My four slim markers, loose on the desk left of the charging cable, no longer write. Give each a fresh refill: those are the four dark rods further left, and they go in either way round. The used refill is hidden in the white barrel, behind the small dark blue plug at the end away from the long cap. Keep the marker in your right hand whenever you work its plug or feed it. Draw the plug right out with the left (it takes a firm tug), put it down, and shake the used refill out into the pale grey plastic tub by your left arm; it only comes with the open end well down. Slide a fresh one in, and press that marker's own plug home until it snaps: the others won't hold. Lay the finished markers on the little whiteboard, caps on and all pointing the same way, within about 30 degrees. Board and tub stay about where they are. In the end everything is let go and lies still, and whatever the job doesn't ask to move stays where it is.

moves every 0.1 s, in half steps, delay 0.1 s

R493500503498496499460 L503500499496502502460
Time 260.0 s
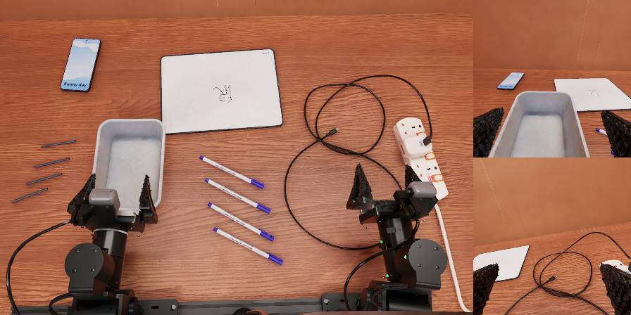C569 R569679312496501600598518504093 L447680309504508600600499497093

R486498503495494497460 L506500501494504506460
R468498511488484493460 L513494501486512515460
R450490517484476488470 L520484502481518524470
R438474522484470484482 L528470503480526530482
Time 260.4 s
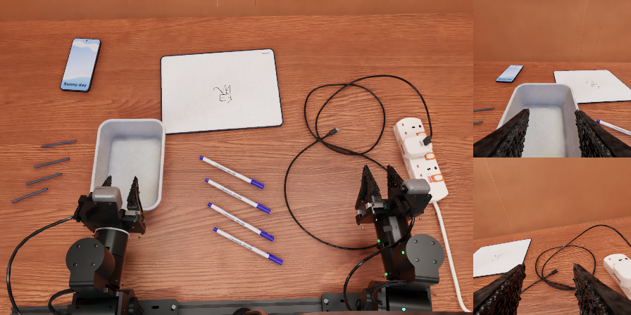C569 R566683313491509599598518507035 L448683309505517598600501495036

R427456524490464482500 L532464505481530535495
R423458528491460480500 L535468507480534537500
R419466531491460480500 L537468508481538535500
R415472533491458480500 L536466510482540534500
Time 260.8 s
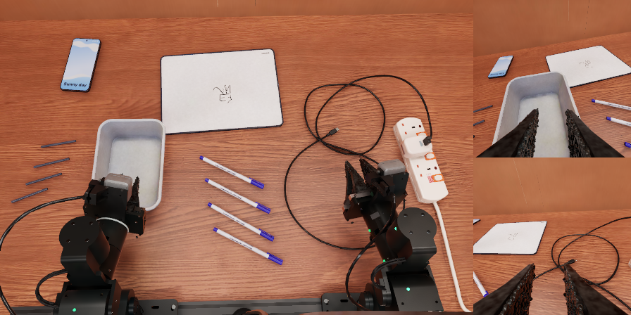C569 R555684316475524594597512523025 L451683309513536593597513481024

R412476534492458482500 L538466511483544532500
R438470526499470486500 L529466510496534523500
R436476525500470488500 L531468511497534521500
R427478529500468488500 L533472510492536521500
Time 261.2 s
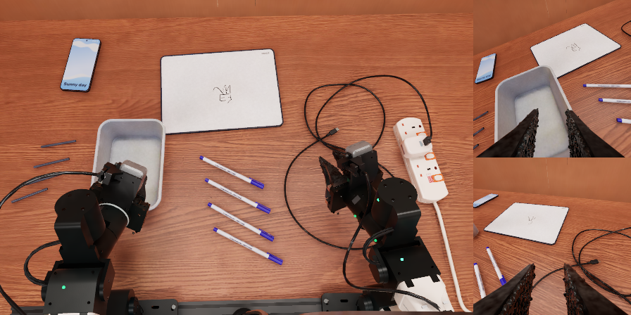C569 R544686320461537584592507539025 L455682310522550584591521463024

R434480528501470491500 L527470514493532519500
R431486526502470489500 L530470516495534516500
R424492527500468488500 L533472515494538515500
R426484526502470492500 L532472517496536511500
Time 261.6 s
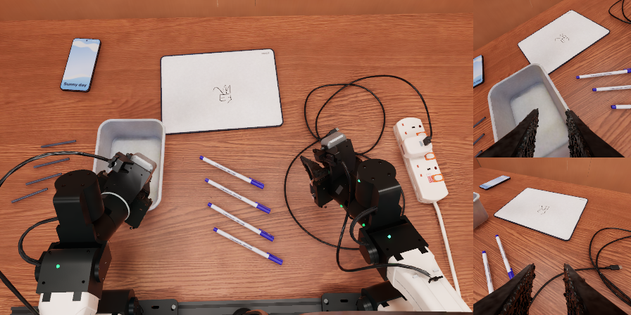C569 R534691322452546575585504552025 L458682311528561574583523450024

R425492525502470492500 L534472518496538511500
R421500523501468491500 L534474518494540510500
R419502522501468491500 L534472518497540510500
R420508517501468494500 L534472520499540506500
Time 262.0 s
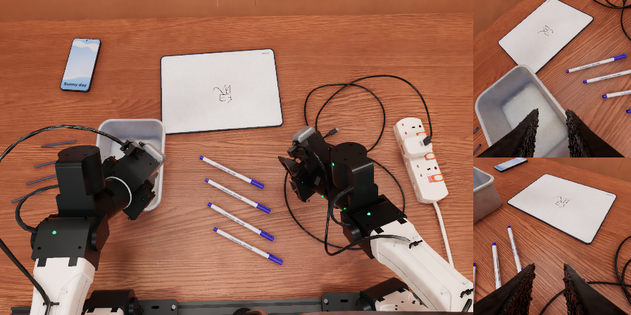C569 R524696324445554564577503564025 L461682313535571562573521435024

R416512515501468494500 L534474520497542505500
R416518513500466493500 L535476523498542503500
R417522511500466493500 L537478524497544501500
R415522510501468494500 L539480525497546501500
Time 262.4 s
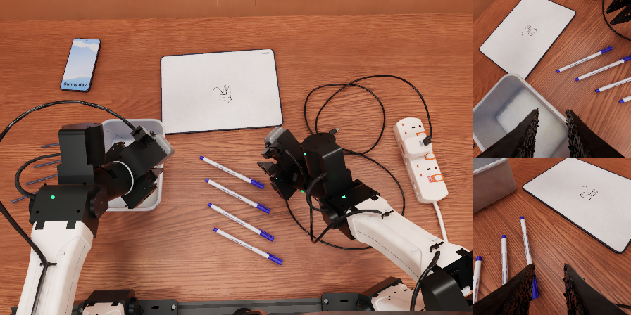C569 R513704324440562551567502575025 L464682315542577549561516422024

R420520509502470497500 L539480525498544499500
R428516508503472499500 L541482529498546496500
R436512511503476499500 L540484531497546493500
R443504510504480500500 L536486529500542493500
